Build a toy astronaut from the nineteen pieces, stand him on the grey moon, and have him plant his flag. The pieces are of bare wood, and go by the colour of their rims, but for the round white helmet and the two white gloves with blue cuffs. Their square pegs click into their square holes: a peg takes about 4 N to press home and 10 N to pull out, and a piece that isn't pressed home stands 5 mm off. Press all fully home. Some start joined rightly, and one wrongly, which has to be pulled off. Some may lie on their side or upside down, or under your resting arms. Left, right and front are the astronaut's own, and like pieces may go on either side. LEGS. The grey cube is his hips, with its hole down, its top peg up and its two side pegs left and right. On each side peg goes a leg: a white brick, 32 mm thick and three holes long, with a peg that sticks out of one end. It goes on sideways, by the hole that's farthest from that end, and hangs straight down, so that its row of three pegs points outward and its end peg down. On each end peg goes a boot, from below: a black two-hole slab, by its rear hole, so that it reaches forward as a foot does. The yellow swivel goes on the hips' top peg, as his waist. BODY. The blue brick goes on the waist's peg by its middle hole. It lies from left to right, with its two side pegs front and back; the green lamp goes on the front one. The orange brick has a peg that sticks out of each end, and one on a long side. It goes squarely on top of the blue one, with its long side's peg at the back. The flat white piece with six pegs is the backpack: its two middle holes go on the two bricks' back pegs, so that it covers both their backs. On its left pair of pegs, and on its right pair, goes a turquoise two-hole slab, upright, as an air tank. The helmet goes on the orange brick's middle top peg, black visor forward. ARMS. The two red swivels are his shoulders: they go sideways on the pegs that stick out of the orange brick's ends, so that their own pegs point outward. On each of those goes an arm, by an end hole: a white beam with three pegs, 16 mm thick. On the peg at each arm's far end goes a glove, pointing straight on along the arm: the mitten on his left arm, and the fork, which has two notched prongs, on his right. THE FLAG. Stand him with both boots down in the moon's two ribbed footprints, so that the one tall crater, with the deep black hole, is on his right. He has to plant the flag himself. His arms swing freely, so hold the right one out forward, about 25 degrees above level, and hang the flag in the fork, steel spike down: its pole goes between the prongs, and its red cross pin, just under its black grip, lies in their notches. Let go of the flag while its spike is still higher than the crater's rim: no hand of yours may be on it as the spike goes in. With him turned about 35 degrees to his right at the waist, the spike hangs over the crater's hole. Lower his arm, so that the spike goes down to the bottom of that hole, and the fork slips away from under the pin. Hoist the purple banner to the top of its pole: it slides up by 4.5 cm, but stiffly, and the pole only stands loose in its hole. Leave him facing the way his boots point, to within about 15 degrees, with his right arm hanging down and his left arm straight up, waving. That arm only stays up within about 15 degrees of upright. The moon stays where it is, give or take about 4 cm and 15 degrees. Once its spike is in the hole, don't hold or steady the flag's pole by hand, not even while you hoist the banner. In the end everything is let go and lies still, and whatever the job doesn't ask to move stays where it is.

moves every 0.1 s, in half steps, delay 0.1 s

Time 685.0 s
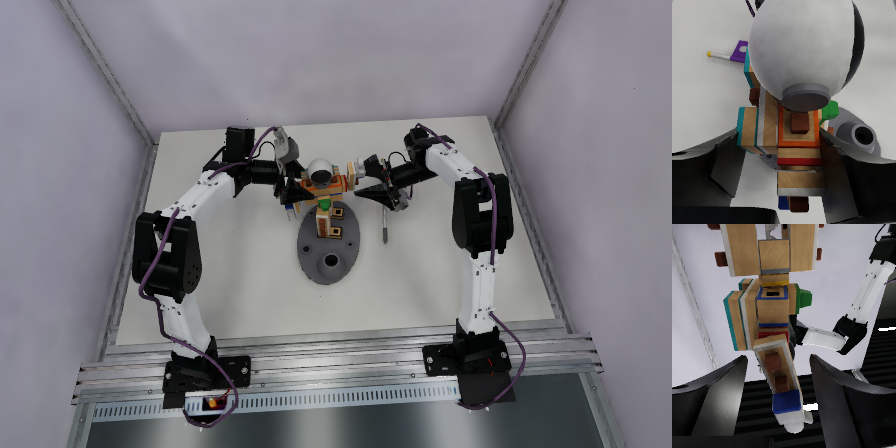C560 R511698394406531484516497401067 L485700396595528511513495401063

R522488509506504501500
R522488509504504500500
R518488509
R512490506
R511494506
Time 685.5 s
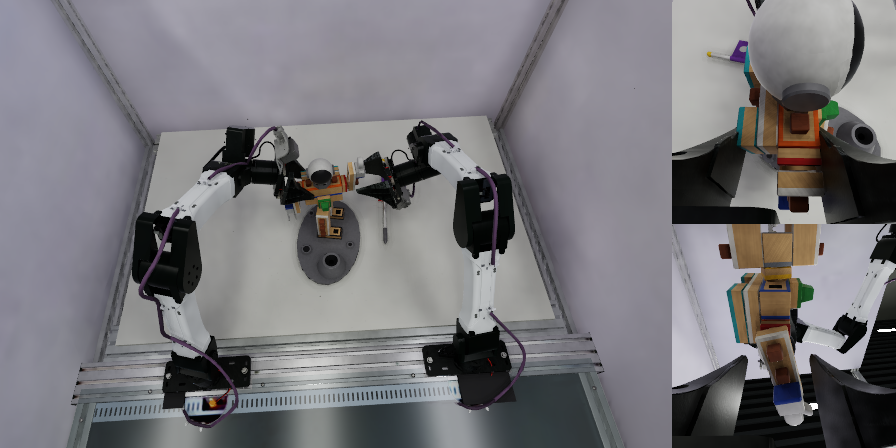C560 R513696395406531485516498401067 L485700396595528511513495401063

R511496506
R511496506
R511496506
R507496504
R504496502
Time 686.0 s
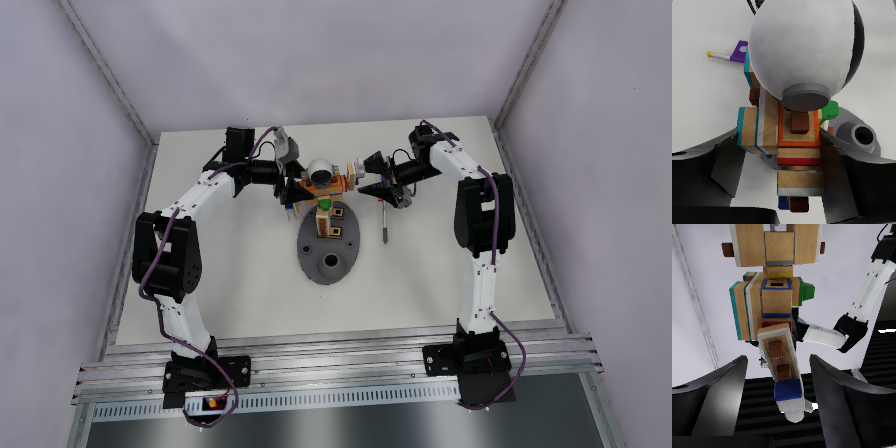C560 R514696396406531486515498401067 L485700396595528511513495401063

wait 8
R493500501
R487502500503498499500
R488502501
R486502502
R479504501
R479506501
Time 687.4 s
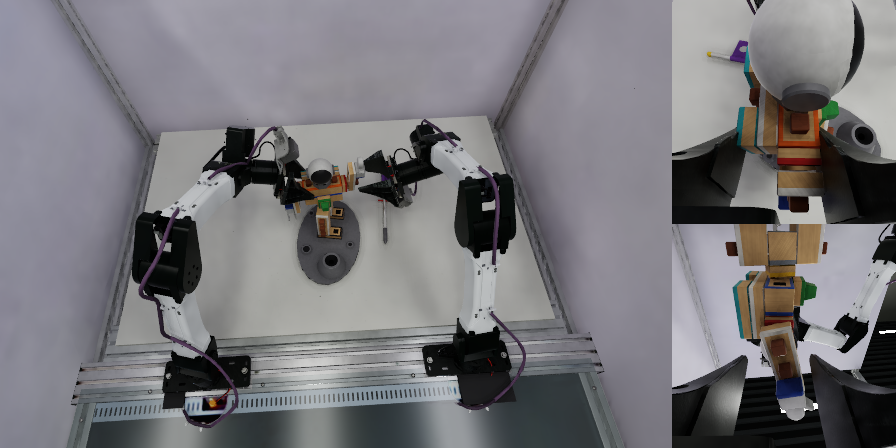C560 R514696396406531486514499401067 L485700396595528511513495401063

R475506496499496497500
R477508493
R481508493
R486508497
R490510497
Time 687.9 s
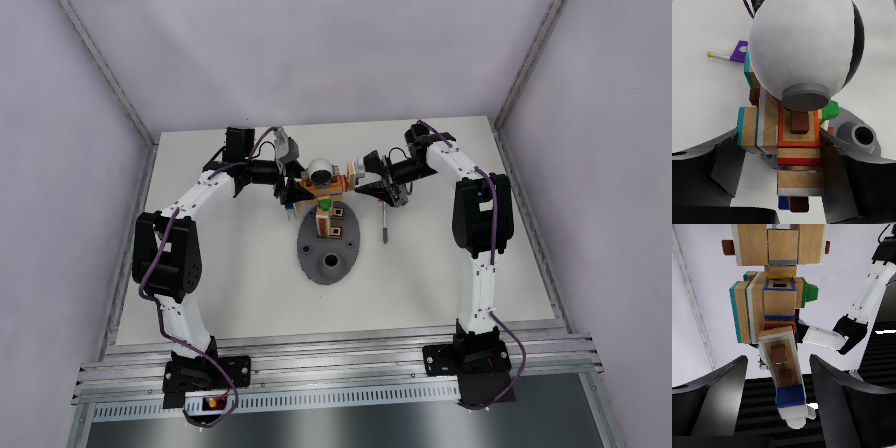C560 R511696396406531485516500401067 L485700396595528511513495401063

R492510498
R492510498
R492510498
R495510497
R496510498
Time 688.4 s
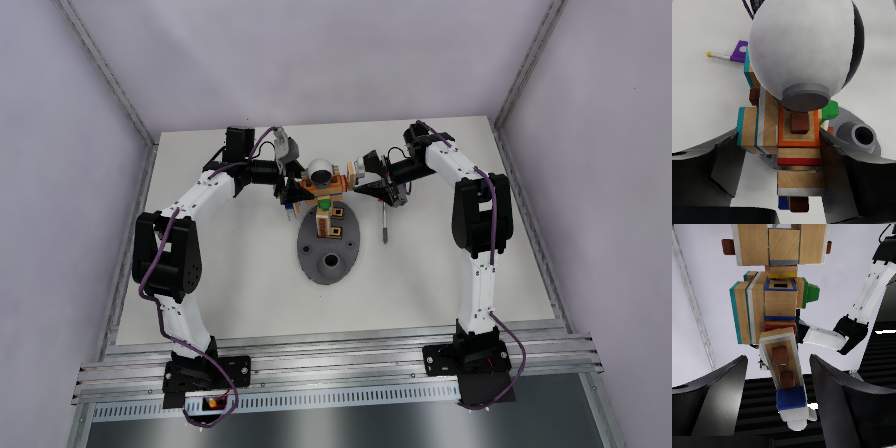C560 R510696396406531485516500401067 L485700396595528511513495401063

R499510497
R501510498
R501508498
R501508498
R501506498
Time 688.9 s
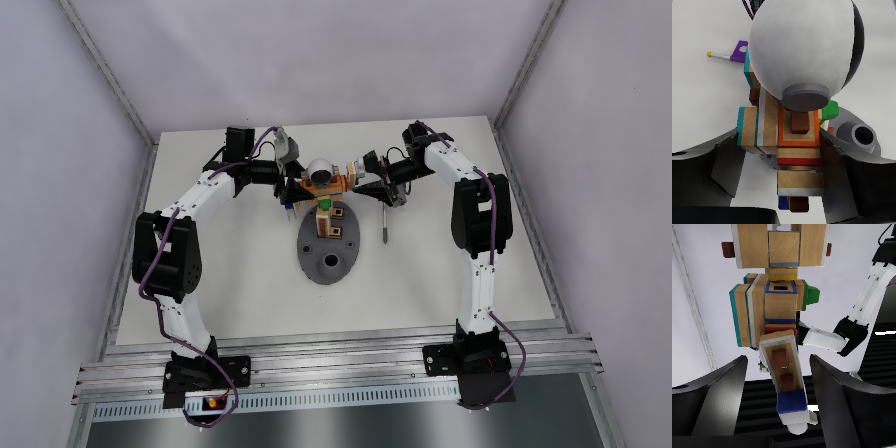C560 R510696396407532485516500401067 L485700396595528511513495401063

R501504498
hold
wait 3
R500500500500500500495
R500500500500500500495
R500500500500500500492
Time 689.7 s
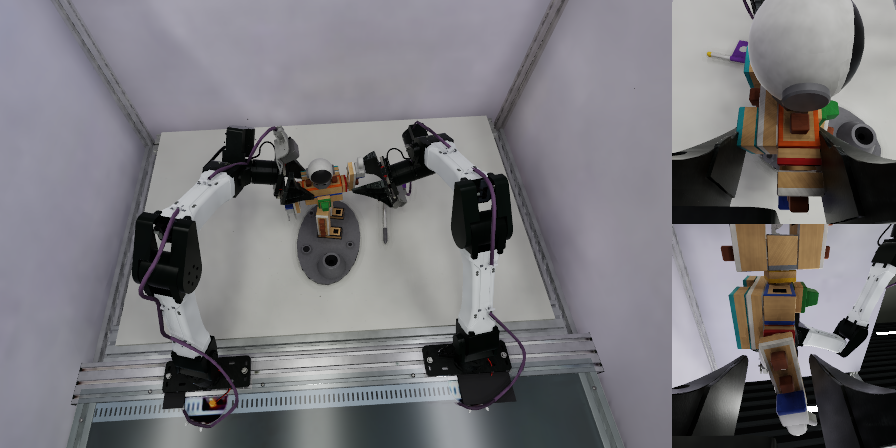C560 R510697396407532485516499401064 L485700396595528511513495401063

R500500500500500500492
R500500500500500500492
R500500500500500500492
R500500500500500500492
R500500500500500500492
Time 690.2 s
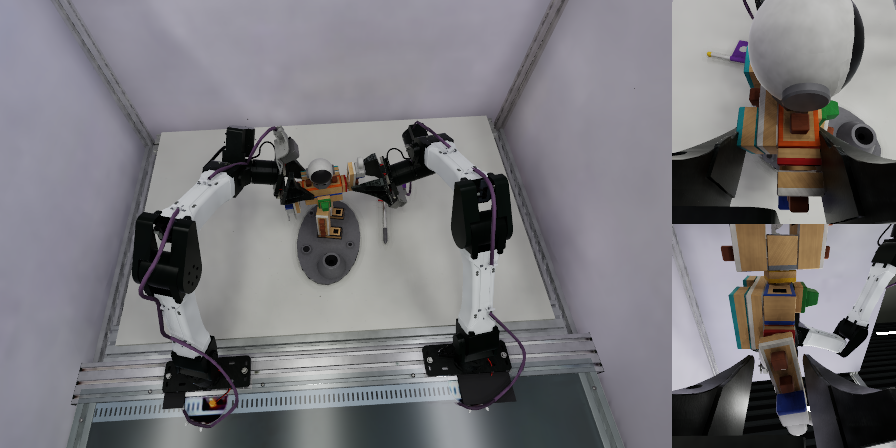C560 R510697396407532485516499401051 L485700396595528511513495401063

R500500500500500500492
R500500500500500500492
R500500500500500500492
R500500500500500500492
R500500500500500500492
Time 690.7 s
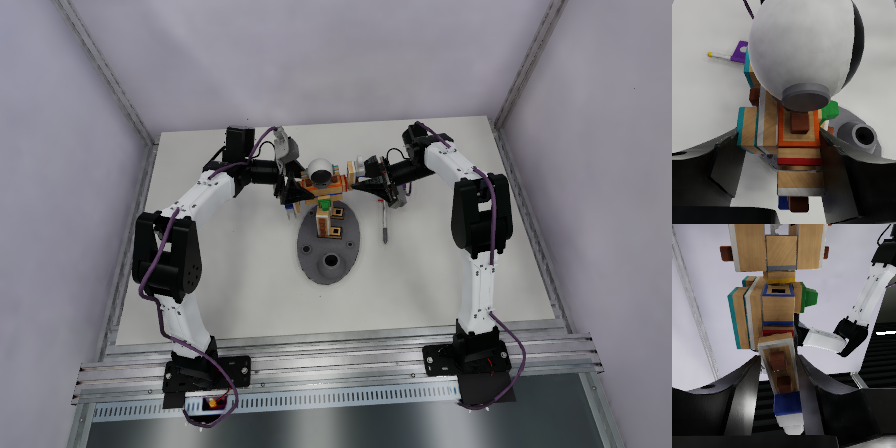C560 R510697395407532485516499401038 L485700396595528511513496401063

R500500500500500500492
R500502500500500500492
R500502500500500500492
R500502500500500500495
R500500500500500500495
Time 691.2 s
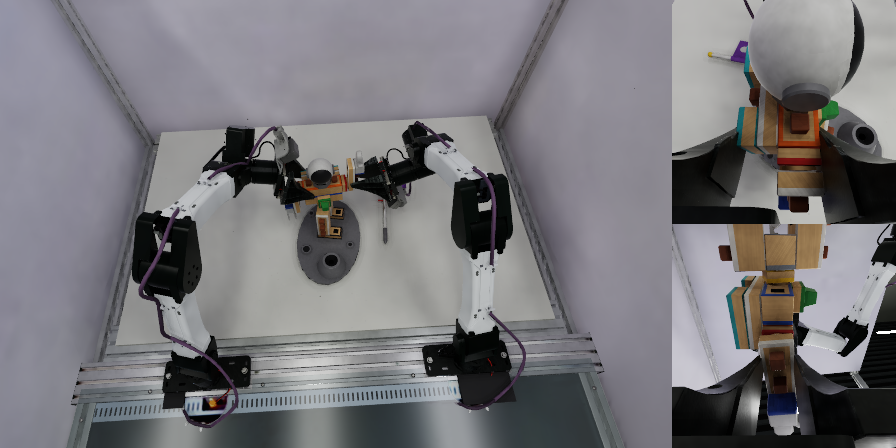C560 R510697395407532484516499401032 L485700396595528511513496401063

R500502500500500500506
hold
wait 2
R500500500500500500531
R500500500500500500531
R499500502502500501524
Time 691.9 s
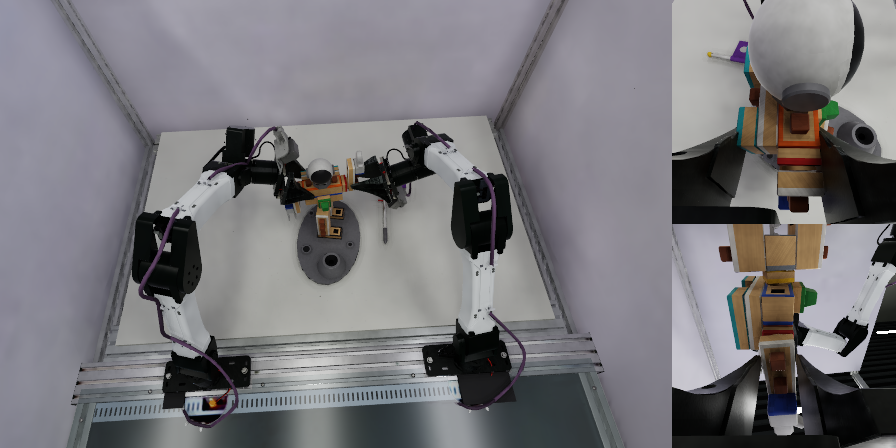C560 R510697395407532484516499401050 L485700396595528511513496401063

hold
hold
hold
hold
hold
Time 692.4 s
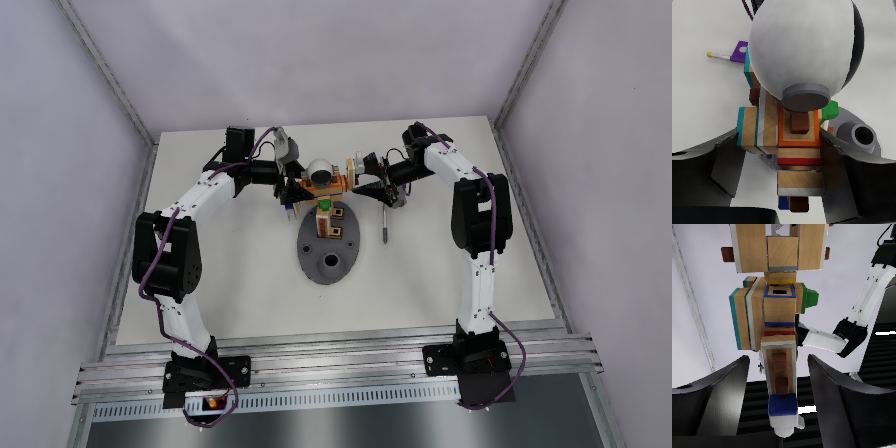C560 R510697396407532485516500401062 L485700396595528511513495401063

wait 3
R511496497498498499500
R522492493
R530488495
R535486502498498499500
R534486509
R534494513
R529508513496502500500
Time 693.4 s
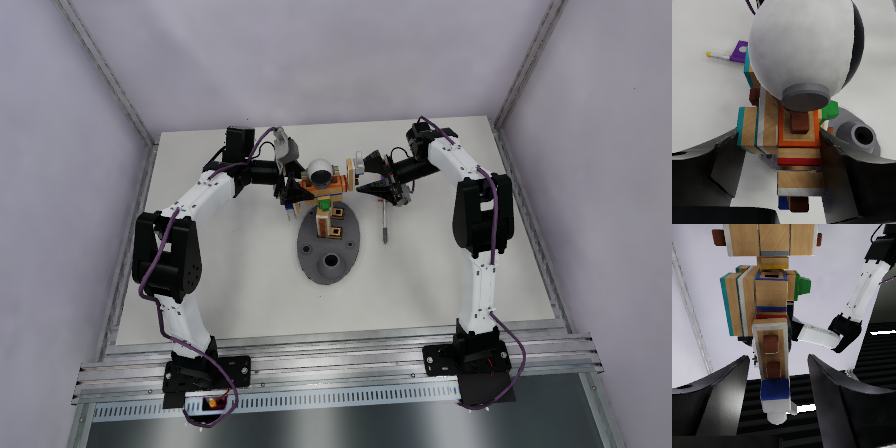C560 R513693394407533483518501402062 L485700396595528511513495401063

R527514514
R526510516497502501500
R527506518
R520506517
R516510513
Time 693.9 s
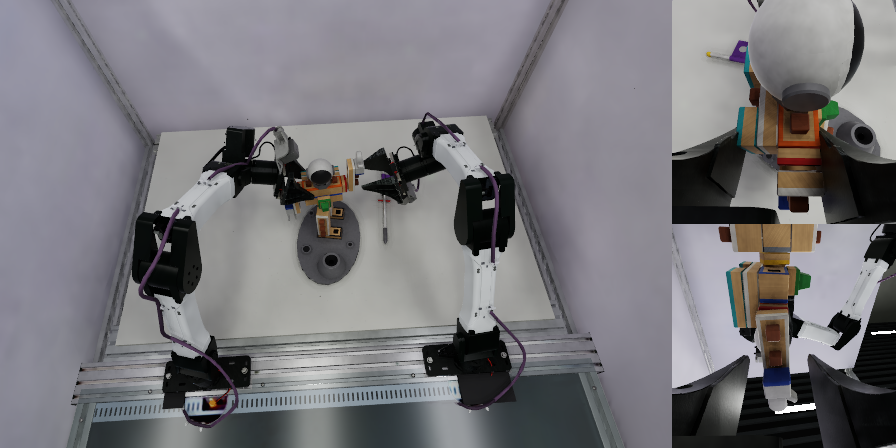C560 R516693395407532484518501402062 L485700396595528511513495401063

R512512511
R511512510
R510512512
R511512513
R510512512
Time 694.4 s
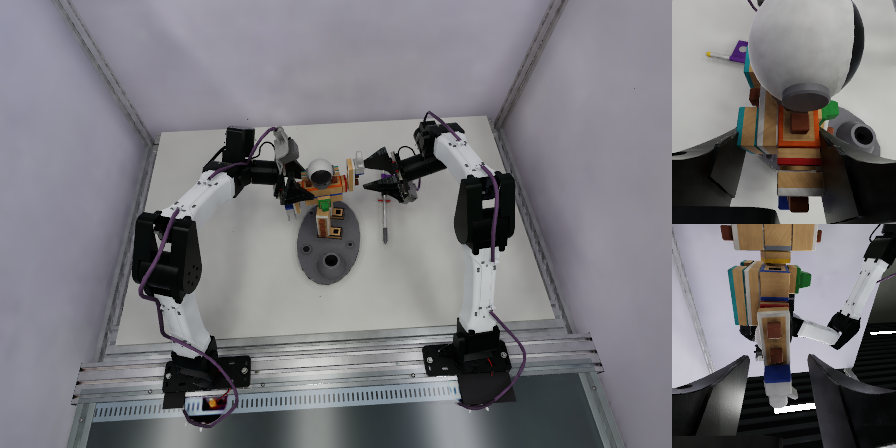C560 R517693395407532483518501402062 L485700396595528511513495401063

R508506506
hold
R498494499
R498496499
hold
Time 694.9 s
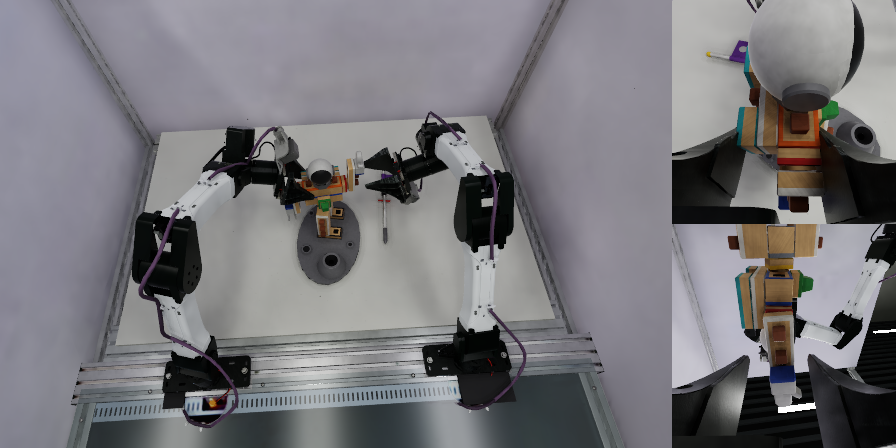C560 R518694397407532484517499401062 L485700396595528511513495401063

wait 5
L504514497495498509490
L506526497494496517490
L506532497492494520490
L504532497491494518490
L499532497491494513490
L501514498496498507490
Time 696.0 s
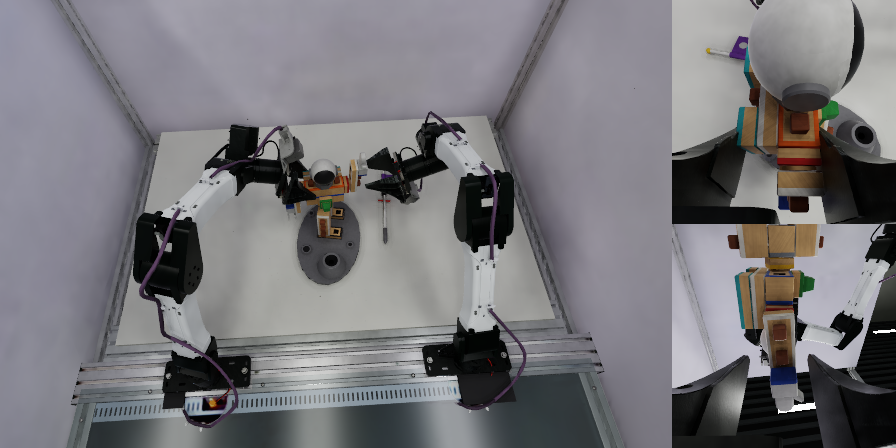C560 R518694397407532484517499401062 L486700396594532512514496401063

L505494498502502501490
L507494499
L504496500
L504496500
L504496500
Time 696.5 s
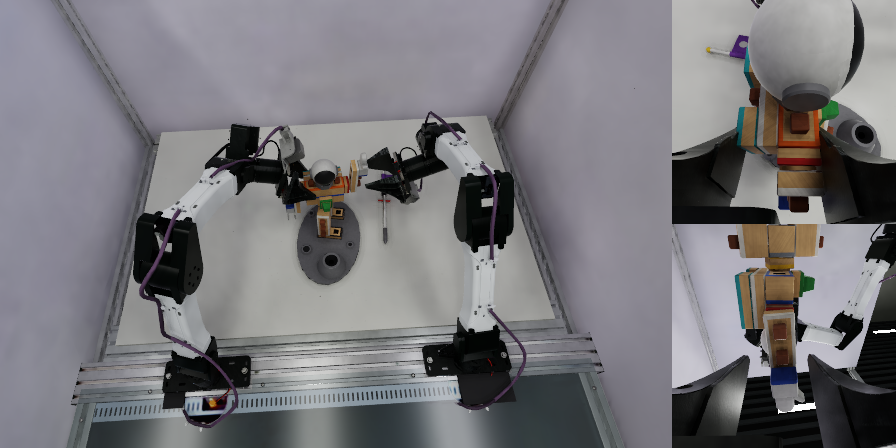C560 R518694397407532484517499401062 L487700396594533512514497401063

L504496500
L504496500
L504496500
L504498500
L504498500
L504498500
L504498500
L504498500
L504496500
L504498500501502498529
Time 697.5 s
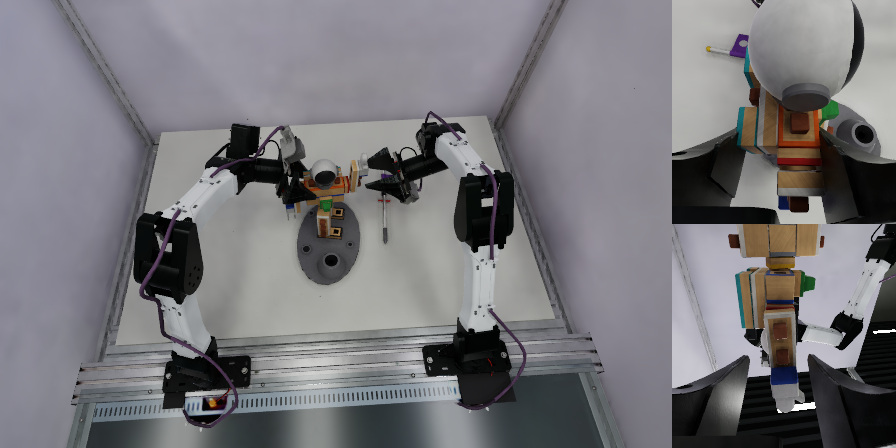C560 R518694397407532484517500401062 L487699396593534512514497401063

L504498502501502498529
L504498500501502498527
L500502500
L496506500
L496506500
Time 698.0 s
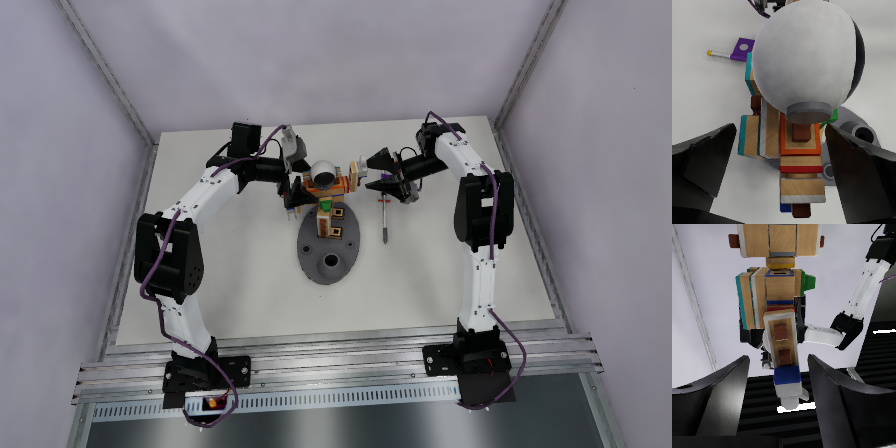C560 R518694397407532484517500401062 L488698396593534512513498401090

L496506500
L497506501
L498506499
L498508499
L498508499
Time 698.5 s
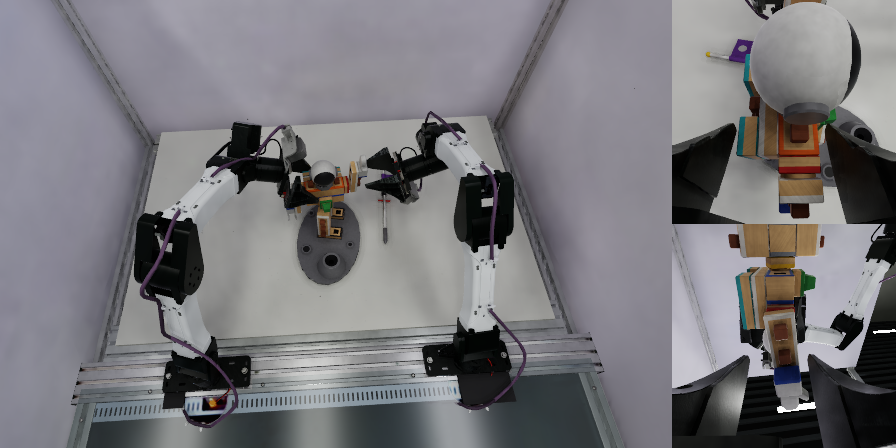C560 R518694397407532484517500401062 L488698395594533511512498401090

L500508500
L500508500
L500508500
L498508499
L498508499
L498508499
L499504502
L499502502
hold
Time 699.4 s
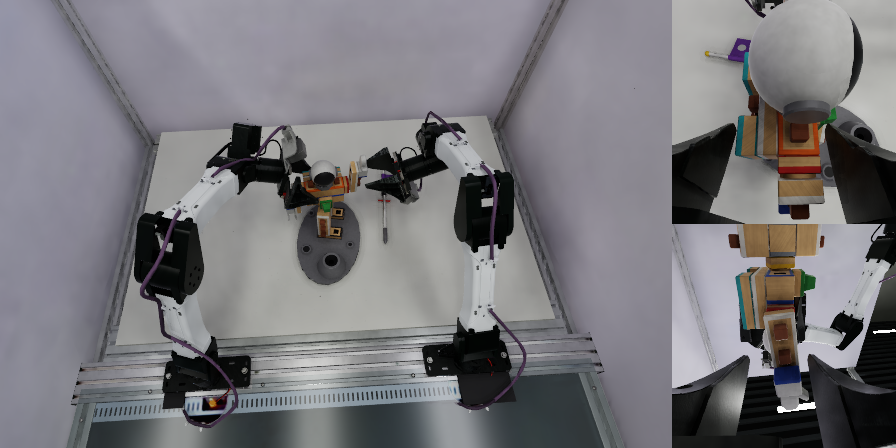C560 R518694397407532484517500401062 L488699395594533511512497401090

hold
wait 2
R509502496507500495495 L499500497
R519506490514498491495 L501502494499502502500
R527506487520496488492 L488498492
R534506486523496485492 L475494492
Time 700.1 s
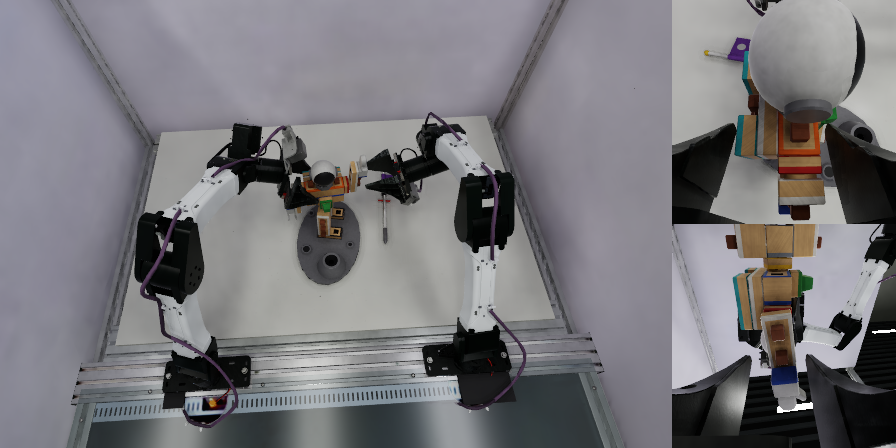C560 R518694396407532484517501402058 L488699395594533511512497401090

R537510485523496482492 L463488490
R537514481521494481492 L455482490
R538516479522494480492 L455474488499500502500
R539520477520492479492 L458466485
R543524473521490477492 L461458484
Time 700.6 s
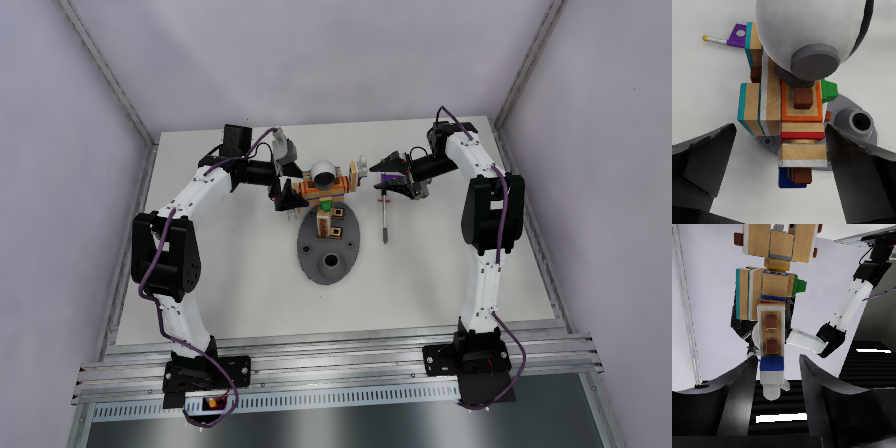C560 R524694394409539488519514403044 L481701395593535510513494401090

R546524472523490473494 L460450486505504498500
R549534467525486470500 L459444488508502497500
R551540463526482464500 L460440491509502496500
R552548461526476459500 L463440492513502493500
R554558460524474454500 L467436494514500489500
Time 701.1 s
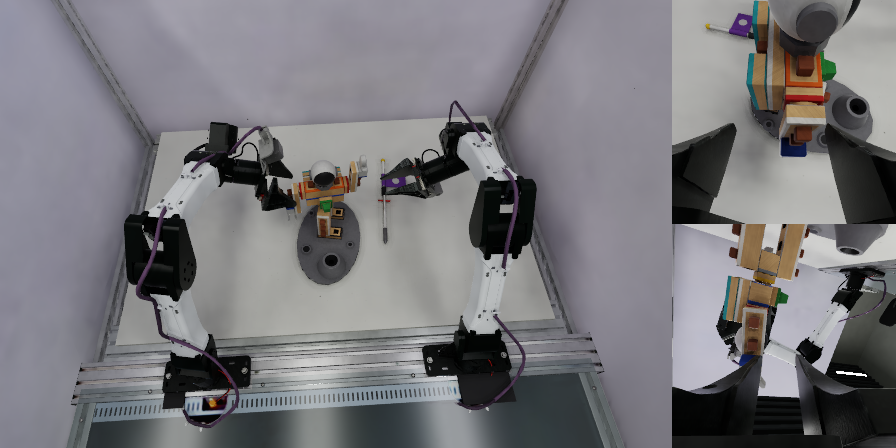C560 R531696390415551490527526407037 L473700394593536511514493401090

R552568461520470452500 L472444488517500484500
R551574463518468448500 L474452480517500480500
R546576468516466447500 L477462470519500476500
R544578471514464447500 L478466473520500474500
R541578476511464445500 L478468477522498471500
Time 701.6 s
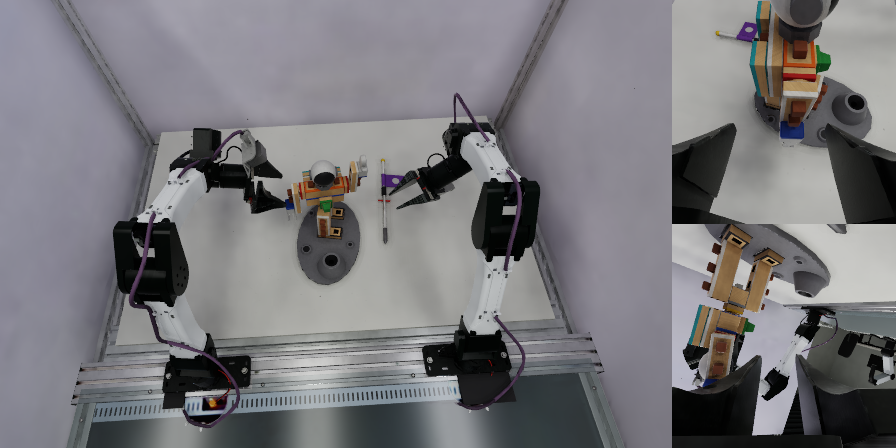C560 R538706385430570486546530416037 L467699392595528514516496401090

R536580478509460444500 L480464483525500468500
R532580485509460444500 L485470490525502468500
R532580494511458445500 L493470501527506469500
R536580505512458446500 L501490503520510474500
R536578517514458447500 L507508499513514480500
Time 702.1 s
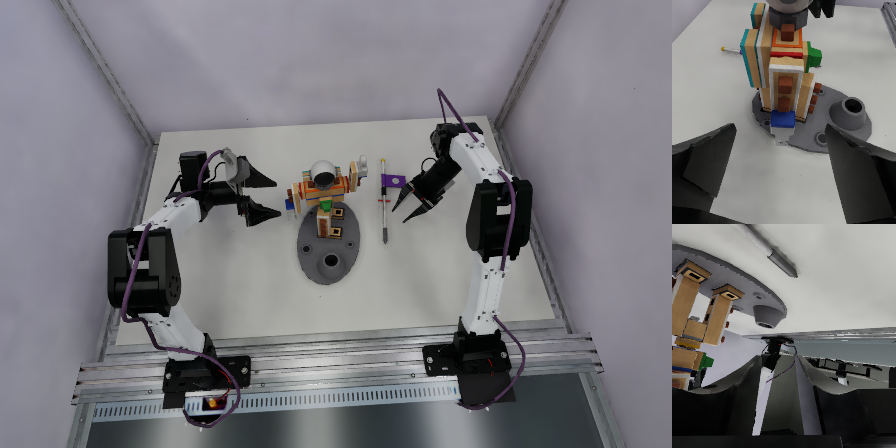C560 R542715381454587480569520430037 L464702389598510517517499401090

R533572528517456450500 L504508500506512488500
R529566535519454454500 L502504501502506492500
R523556543523452460500 L500488500
R516550547524450463500 L497484501
R506542555525450468500 L497490501
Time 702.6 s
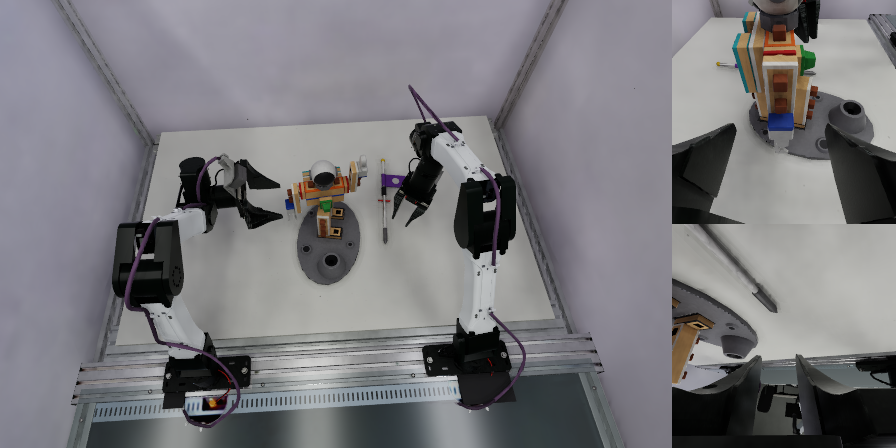C560 R543723383478596481586510451037 L465704389599502511511502401090

R498536560525450473500 L497496501
R494532560524454476500
R495528554522460480500
R499526545516468481500
R500524538515472483500
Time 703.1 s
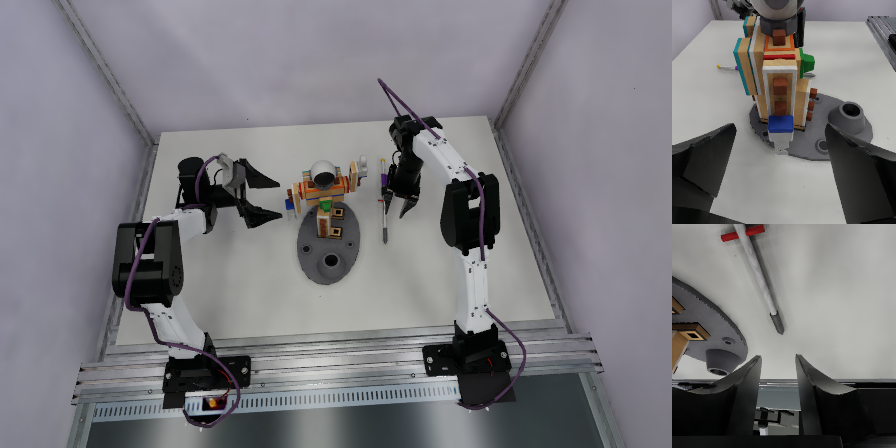C560 R539725391488599491597509476037 L465703389599501511511502401090

R501524537513476484500
R500524534513478484500
R501524532510482485500
R500524531510484485500
R499522533509486487500
